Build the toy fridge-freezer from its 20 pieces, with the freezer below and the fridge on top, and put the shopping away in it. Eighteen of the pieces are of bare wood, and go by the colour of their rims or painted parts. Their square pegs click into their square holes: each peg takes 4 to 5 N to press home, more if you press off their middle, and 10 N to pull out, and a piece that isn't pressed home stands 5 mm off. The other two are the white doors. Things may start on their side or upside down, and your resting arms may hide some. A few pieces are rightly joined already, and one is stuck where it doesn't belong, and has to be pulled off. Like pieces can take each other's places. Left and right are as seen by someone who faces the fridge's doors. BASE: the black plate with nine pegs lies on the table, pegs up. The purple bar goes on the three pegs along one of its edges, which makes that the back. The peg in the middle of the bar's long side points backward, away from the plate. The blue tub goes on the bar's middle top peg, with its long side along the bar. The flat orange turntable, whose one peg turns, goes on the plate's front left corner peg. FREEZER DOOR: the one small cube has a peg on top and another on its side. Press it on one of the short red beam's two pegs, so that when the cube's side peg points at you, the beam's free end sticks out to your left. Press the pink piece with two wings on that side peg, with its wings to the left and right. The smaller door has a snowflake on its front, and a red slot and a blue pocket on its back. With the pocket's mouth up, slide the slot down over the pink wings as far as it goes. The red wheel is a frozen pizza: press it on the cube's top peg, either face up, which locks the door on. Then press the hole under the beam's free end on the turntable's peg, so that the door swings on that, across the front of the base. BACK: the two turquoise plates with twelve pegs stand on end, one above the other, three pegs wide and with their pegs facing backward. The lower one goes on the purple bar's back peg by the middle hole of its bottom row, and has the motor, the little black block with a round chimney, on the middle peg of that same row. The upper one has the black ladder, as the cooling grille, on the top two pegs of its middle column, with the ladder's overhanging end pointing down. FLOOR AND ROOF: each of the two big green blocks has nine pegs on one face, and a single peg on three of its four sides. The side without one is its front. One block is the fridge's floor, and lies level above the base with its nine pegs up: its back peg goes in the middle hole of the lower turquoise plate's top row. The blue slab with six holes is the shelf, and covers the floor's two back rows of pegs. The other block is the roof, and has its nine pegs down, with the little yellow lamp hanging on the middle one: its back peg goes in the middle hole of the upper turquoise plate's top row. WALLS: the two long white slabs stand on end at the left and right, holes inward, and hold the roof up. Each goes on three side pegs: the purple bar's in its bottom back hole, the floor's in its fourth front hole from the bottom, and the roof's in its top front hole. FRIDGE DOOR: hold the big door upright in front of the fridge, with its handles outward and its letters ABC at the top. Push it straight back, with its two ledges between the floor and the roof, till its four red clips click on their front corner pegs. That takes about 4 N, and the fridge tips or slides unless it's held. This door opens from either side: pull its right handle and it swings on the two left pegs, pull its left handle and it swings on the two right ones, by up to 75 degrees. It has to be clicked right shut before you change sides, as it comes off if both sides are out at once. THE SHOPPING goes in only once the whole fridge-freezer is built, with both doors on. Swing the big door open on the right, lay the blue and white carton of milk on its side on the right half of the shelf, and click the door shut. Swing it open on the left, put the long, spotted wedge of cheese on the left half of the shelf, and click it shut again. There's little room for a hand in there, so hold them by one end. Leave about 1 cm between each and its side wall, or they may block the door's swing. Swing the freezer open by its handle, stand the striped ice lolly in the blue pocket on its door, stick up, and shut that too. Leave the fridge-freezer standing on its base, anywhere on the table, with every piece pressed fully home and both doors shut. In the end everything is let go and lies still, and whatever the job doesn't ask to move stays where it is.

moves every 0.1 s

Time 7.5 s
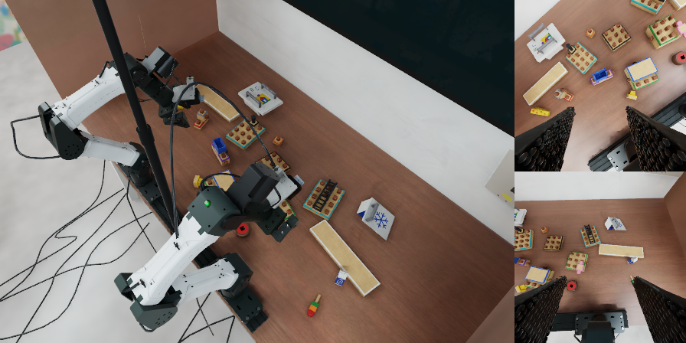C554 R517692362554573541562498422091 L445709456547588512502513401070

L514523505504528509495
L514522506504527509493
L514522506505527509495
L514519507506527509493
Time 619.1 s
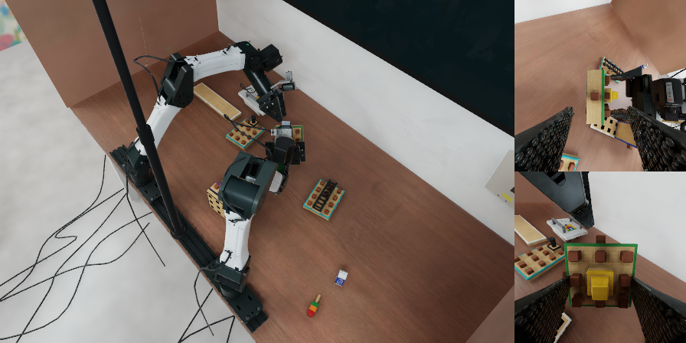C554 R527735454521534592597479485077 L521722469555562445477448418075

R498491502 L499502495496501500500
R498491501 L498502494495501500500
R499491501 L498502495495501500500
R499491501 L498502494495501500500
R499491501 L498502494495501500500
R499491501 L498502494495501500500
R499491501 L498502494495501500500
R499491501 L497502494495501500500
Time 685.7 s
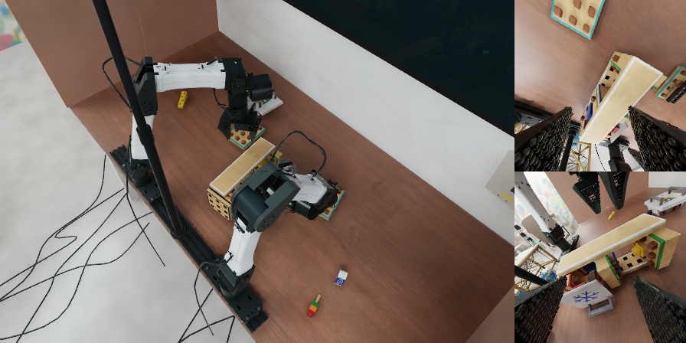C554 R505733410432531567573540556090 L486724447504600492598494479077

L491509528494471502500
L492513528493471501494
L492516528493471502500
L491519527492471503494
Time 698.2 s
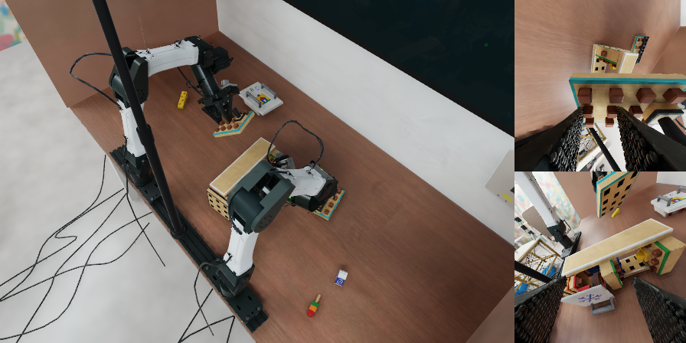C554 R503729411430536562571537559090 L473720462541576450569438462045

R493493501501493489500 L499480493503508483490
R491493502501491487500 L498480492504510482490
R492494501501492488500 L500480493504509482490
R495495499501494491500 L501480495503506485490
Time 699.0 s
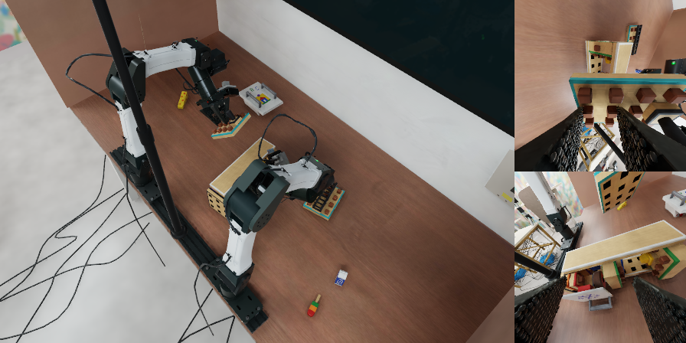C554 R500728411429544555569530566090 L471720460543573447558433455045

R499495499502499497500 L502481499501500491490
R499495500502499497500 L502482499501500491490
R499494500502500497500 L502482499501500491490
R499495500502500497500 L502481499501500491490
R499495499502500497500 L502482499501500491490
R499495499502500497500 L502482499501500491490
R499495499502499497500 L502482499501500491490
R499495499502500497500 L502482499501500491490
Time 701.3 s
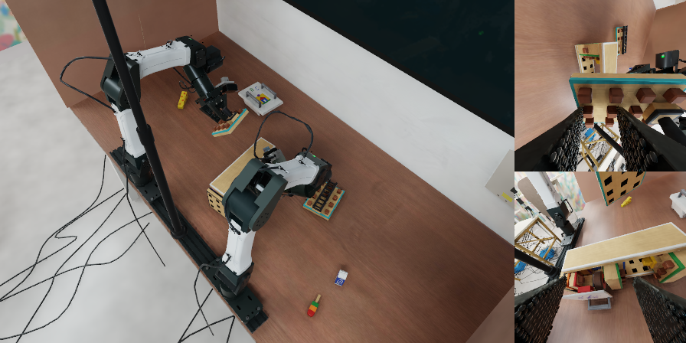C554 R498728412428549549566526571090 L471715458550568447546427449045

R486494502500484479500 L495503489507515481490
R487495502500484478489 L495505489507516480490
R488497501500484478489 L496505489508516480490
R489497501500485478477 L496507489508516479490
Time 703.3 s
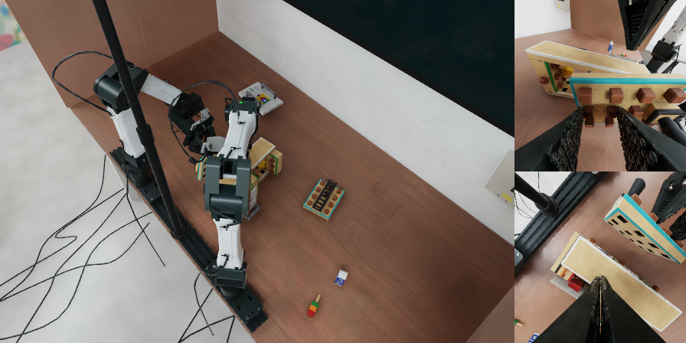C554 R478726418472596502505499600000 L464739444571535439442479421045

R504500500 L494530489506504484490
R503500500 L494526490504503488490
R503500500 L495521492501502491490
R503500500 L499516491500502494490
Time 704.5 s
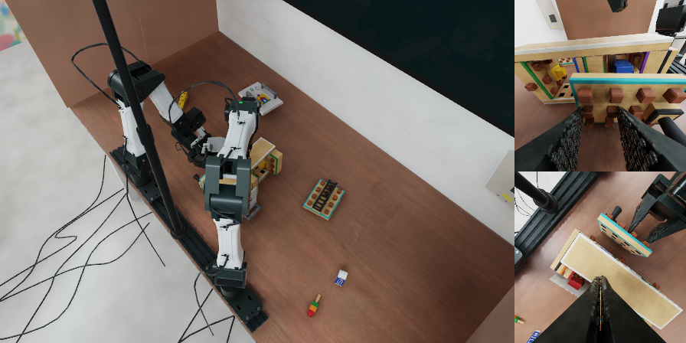C554 R479727418474596502505499600000 L466752439575527439436507424045

L498501491492500505490
L498501493493500504490
L498501493494500503490
L498501493495500503490
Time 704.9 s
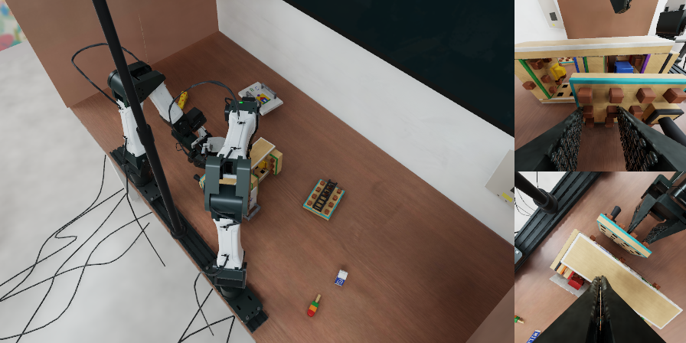C554 R479727418474596502505499600000 L466752439575526439436504423045

L497501493495500503490
L497501493495501503490
L498502493495501502490
L498502494496501502490
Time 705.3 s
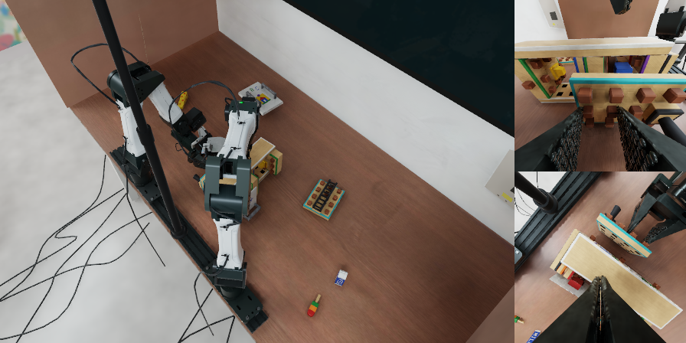C554 R479727418474596502505499600000 L466752439575526439436504423045

L498502493496501502490
L498502494496501502490
L498502494496501502490
L498502494496501502490
L498502493496501502490
L498502493496501502490
L498502493496501502490
L498502493496501502490
L498502493496501502490
L498502493496501502490
L498502493496501502490
L498502493496501502490
L498502495496501502490
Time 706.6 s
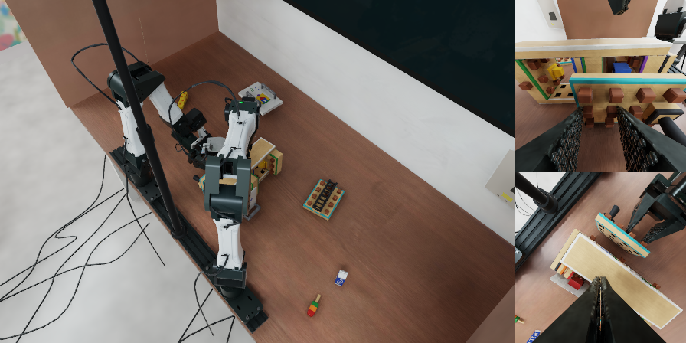C554 R479727418474596502505499600000 L466752438574526438436503423045

L498502497497500502490
L499502498497500502490
L499502498497500502490
L499502498497500502490
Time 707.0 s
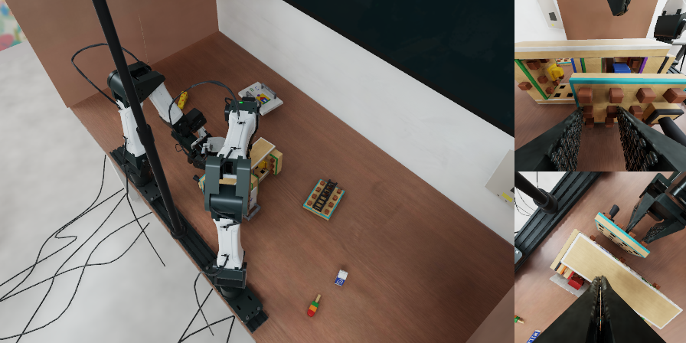C554 R479727418474596502505499600000 L466751438574525438436502423045

L498502498
L498502498
L499502498
L499502498
L499503498
L498503498
L498503498
L499503498
L499503498
L498503498
L498503498
L499503498
L499502498
L498503498
R499506497 L498503498
R498512494498500501500 L499503498
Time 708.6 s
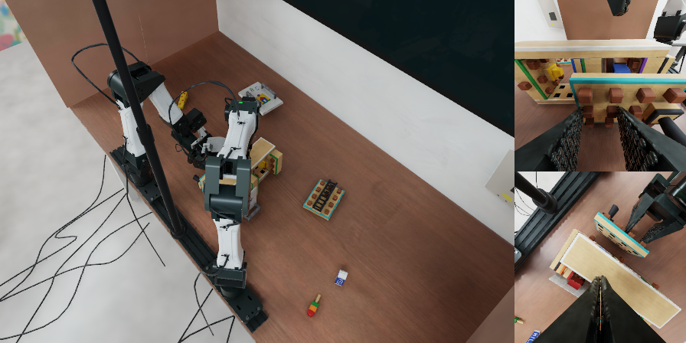C554 R479727418474596503505498600000 L466751438574525438436502423045

R498512491497500501500 L499503498
R497516492496500501500 L498503498
R496517494 L498503498
R495518494 L498503498
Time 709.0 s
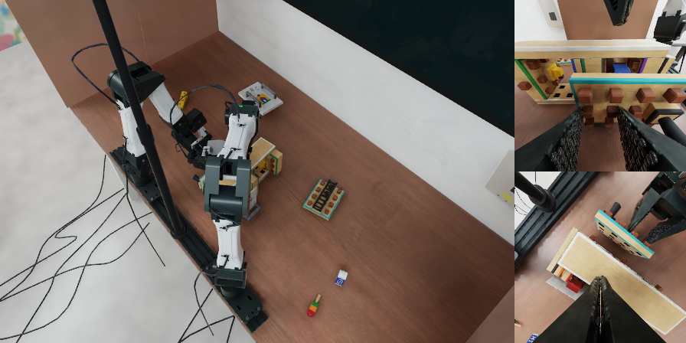C554 R479730417474596503505499600000 L466751438574525438436502423045

R495516494497501501500 L498503498
R495515494497501501500 L498503498
R495513494497501501500 L499502499
R496513495
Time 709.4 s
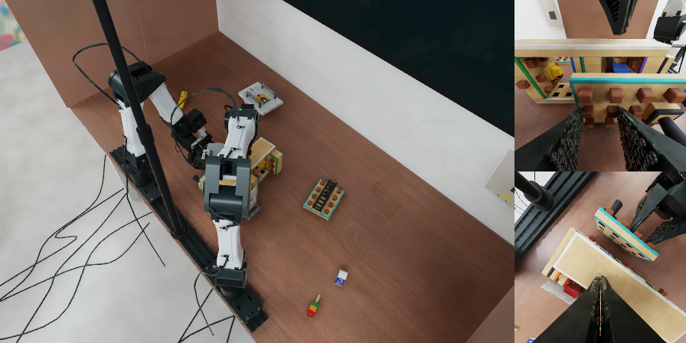C554 R478733417474596503504498600000 L466752437574525438436500423045

R496512498498501501500
R496512498
R496511496497501501500
R497511494496501501500
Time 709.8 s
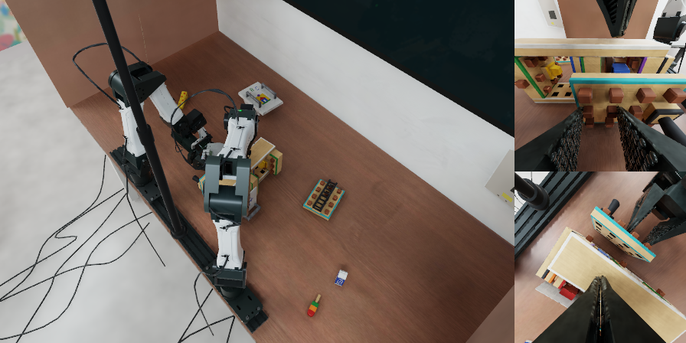C554 R478733419474596504504497600000 L466752437574525438436500423045

R497510494496501501500
R497510494496501501500
R497510494496501501500
R497510494496501501500
R497510494496501501500
R497508495497501501500
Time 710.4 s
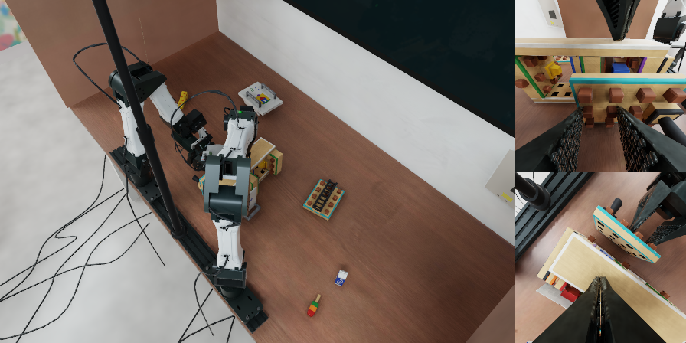C554 R478735418474596503505498600000 L466752437574525438436499423045

R498505497
R498504498
R498504498
R498504498
R498504498
R498504498
R498504498
R500508496497500500500
R501511495496500500500
R502513493495500499500
R502516492493500499500
R503518491492500498500
R504521490491500498500
R505522489491500497500
R504522489491500497500
R504522489491500498500
R504522489491500498500
R504522489491500498500
R504522489491500498500
R504522489491500498500
R504522489491500498500
R504522489491500498500
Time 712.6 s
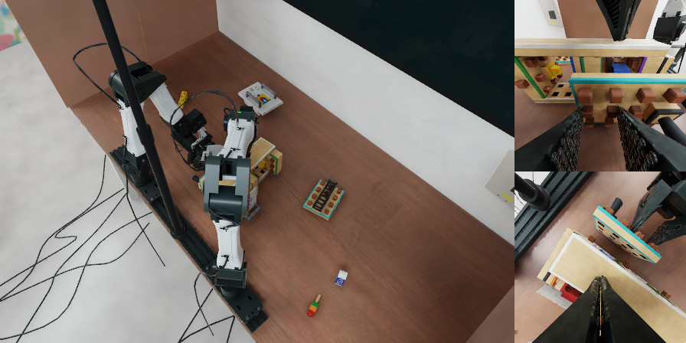C554 R478735418474596503505498600000 L466752437574525438436500423045

R504522489491500498500 L502498497
R504522489491500498500 L505495494499501501490
R504522489491500498500 L505495491498501502490
R504522489491500498500 L504496489497500503490
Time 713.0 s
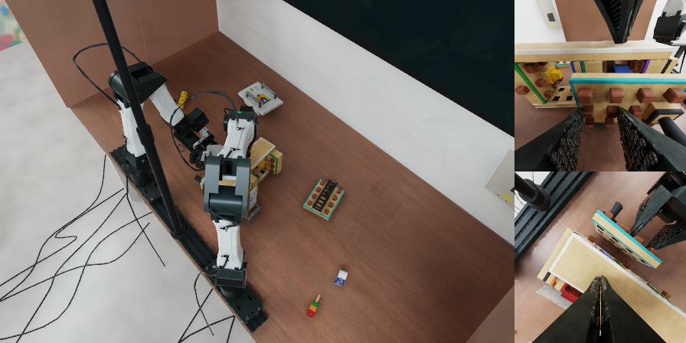C554 R478735418474596503505498600000 L468751437574525437434503425045

R504522489491500498500 L501498491497499504490
R504522489491500498500 L499500491496499505490
R504522489491500498500 L500501493497499504490
R504522489491500498500 L500501493499499504490
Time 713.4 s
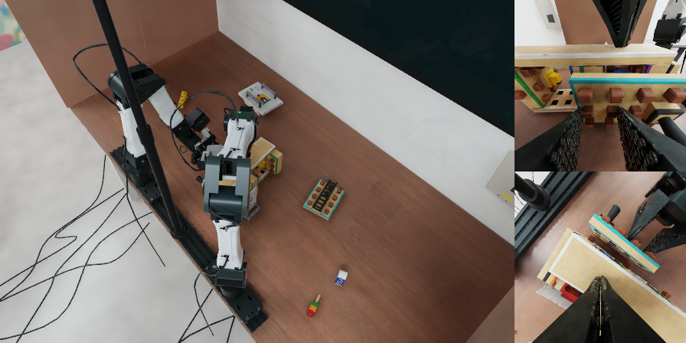C554 R478735418474596503505498600000 L469750436573524437434502425045

R504522489491500498500 L500502493498499504490
R504522489491500498500 L499502495499499504490
R504522489491500498500 L498502496499499504490
R504522489491500498500 L497502496500499503490
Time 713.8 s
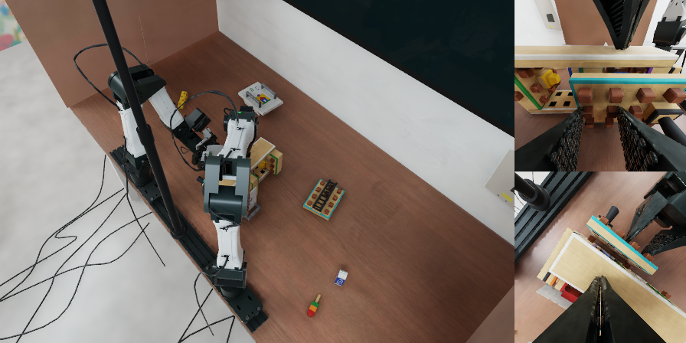C554 R478735418474596503505498600000 L470750435573524436434500425045

R504522489491500498500 L497502497500499503490
R504522489491500498500 L497502497500499503490
R504522489491500498500 L497502497
R504522489491500498500 L497502497
R504522489491500498500 L497502497
R504522489491500498500 L497502497
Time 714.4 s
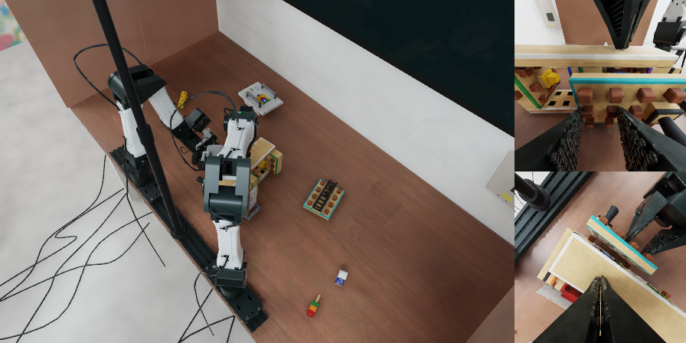C554 R478735418474596503505498600000 L470750435573524436434499425045

R504522489491500498500 L498502497
R504522489491500498500 L498502498
R504522489491500498500
R504522489491500498500
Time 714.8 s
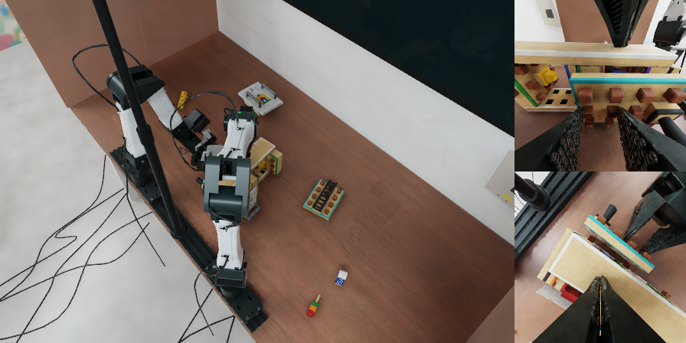C554 R478735418474596503505498600000 L469751434573525436435497424045

R504522489491500498500
R504522489491500498500 L501501498500500498490
R504522489491500498500 L502501497499499496490
R504522489491500498500 L501501496497500499490
R504522489491500498500 L498504494493500504490
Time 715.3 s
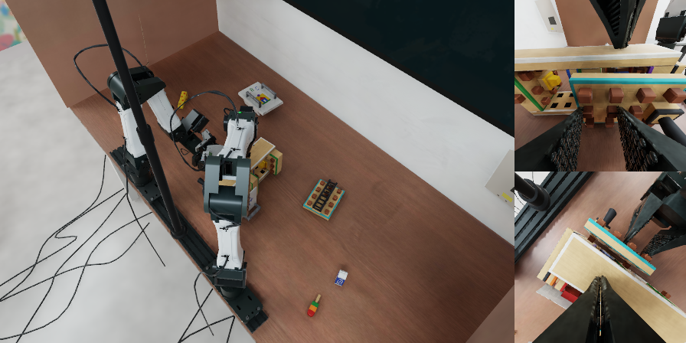C554 R478735418474596503505498600000 L470750434575524438436503424045

R504522489491500498500 L499503495494500503490
R504522489491500498500 L500503496496500502490
R504522489491500498500 L499503496496501502490
R504522489491500498500 L500503496496501502490
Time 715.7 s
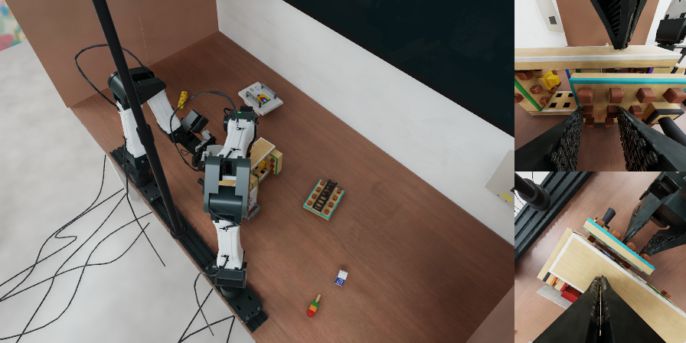C554 R478735417474596503505498600000 L470750434575523438436503423045

R504522489491500498500 L500503496496501502490
R504522489491500498500 L500503496496501502490
R504522489491500498500 L500503495496501503490
R504522489491500498500 L500504495496501503490
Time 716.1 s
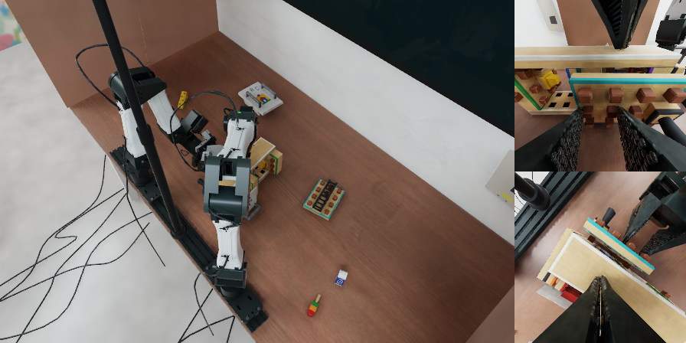C554 R478735417474597503505498600000 L470750434575523438436502423045

R504522489491500498500 L500503495497501502490
R504522489491500498500 L501502495497501502490
R504522489491500498500 L502502495498502501490
R504522489491500498500 L502501496
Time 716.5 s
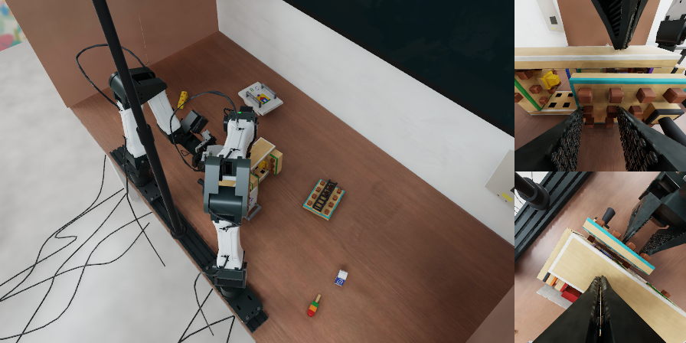C554 R478735417474597503505498600000 L470750433575523438436502423045

R503522489490500498500 L501503495497502502490
R504522489491500498500 L501504494496502503490
R504522490491500498500 L502503494497502503490
R503522489490500498500 L503502495497501502490
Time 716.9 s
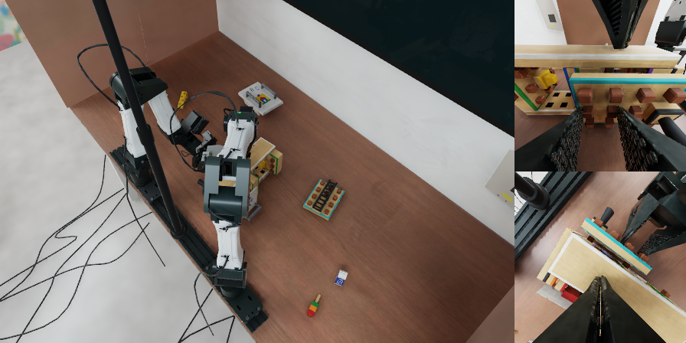C554 R478735417474597503505498600000 L471751432575523438436500423045

R503522490490500498500 L502501497
R503522490491500498500 L501502498
R504522490491500498500 L500502498
R503522490490500498500 L500502498
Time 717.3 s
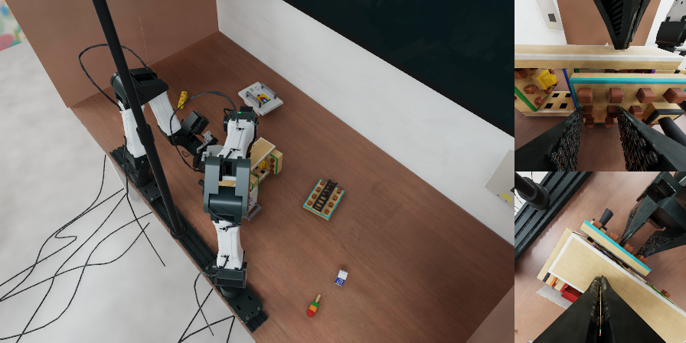C554 R478735417474597504505498600000 L471751432575523438436499423045

R503522490491500498500 L500502499
R503522490491500498500 L499502499
R503522490491500498500 L500501499
R503522490490500498500 L500501499
R503522490490500498500
R504522490491500498500
R503522490491500498500
R503522490491500498500
R503522490491500498500
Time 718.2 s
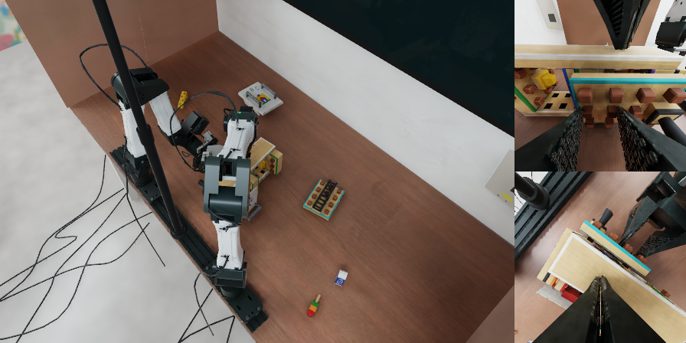C554 R478735417474597504505498600000 L471751432575523437436499423045

R503522489490500498500
R503522489490500498500
R503522490491500498500
R503522490491500498500
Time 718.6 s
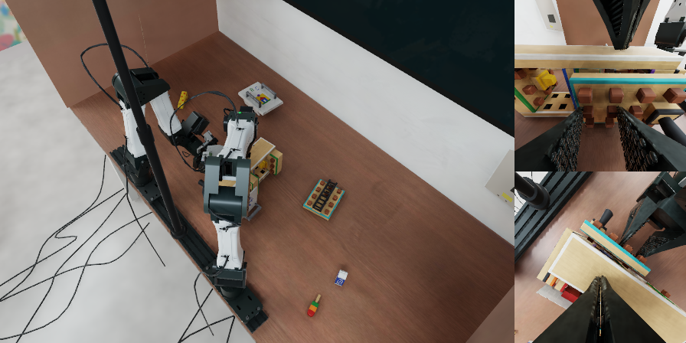C554 R478735417474597504505498600000 L471751432574522437435499424045

R503522490490500498500
R496523492491499502500 L503499496501501501490
R489524494492497504500 L506498494
R488525494492497505500 L506497494502501501490
R488525494492497505500 L505497494
R487525494492497505500 L504496495501502501490
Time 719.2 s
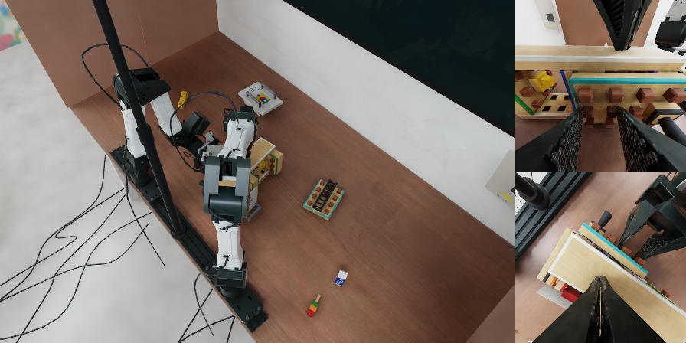C554 R478735417474597504505498600000 L472751431574523437435499424045

R487525494492497505500 L504495495
R487525494492497505500 L505494495501502499490
R487525494492497505500 L504495495
R488525494492497505500 L503495495
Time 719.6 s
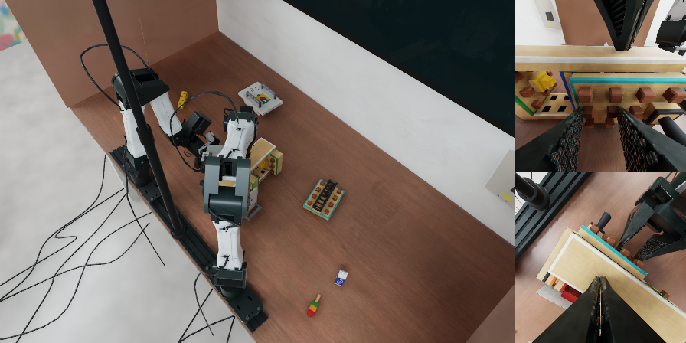C554 R478735417474597504505498600000 L473751431574524437435499424045

R488525494491497505500 L502495495
R488525494491497505500 L502495495
R491525493491498504500 L501497498500501500490
R494524492491499503500 L500499500500499500490
R496524491491499502500 L500499501
R499523491490499501500
R502523490490500500500 L500500501500499501490
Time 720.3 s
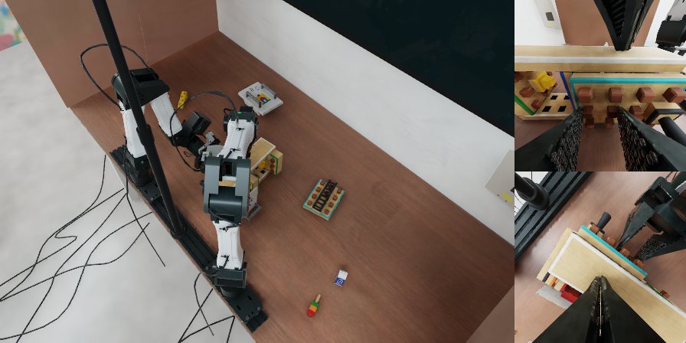C554 R478735417474597504505498600000 L473750431574524437435499424045

R504522489490500499500 L499500502
R505522489490501498500 L499501502
R505522489490501498500 L500500502
R505522489490500498500 L500500502
R505522489490500498500 L500500502
R505522490491500498500 L500500502
R505522490491501498500 L500500502
R505522489490501498500 L500500502
R505522489490500498500 L500500502
R505522489490501498500
R505522490490500498500 L499499502501499500514
R505522490490500498500 L498498502501499500511
R505522490491500498500 L498498502501499500509
